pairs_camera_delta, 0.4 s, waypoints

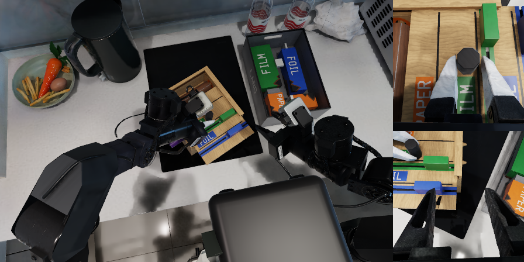R 173 -18 587, -48 -47 74, 81 -56 18, 44. L 31 -38 670, 66 -24 71, 55 80 -24, 20. Camera 743, 0 -29 -96

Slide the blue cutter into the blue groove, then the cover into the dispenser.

R: position x=+0 y=+0 z=+0 rotation rx=-0.1 ry=+0.0 rz=+0.1 grip=-1 | L: position x=-8 y=-12 z=+5 rotation rx=+0.1 ry=+0.1 rz=-0.2 grip=-20
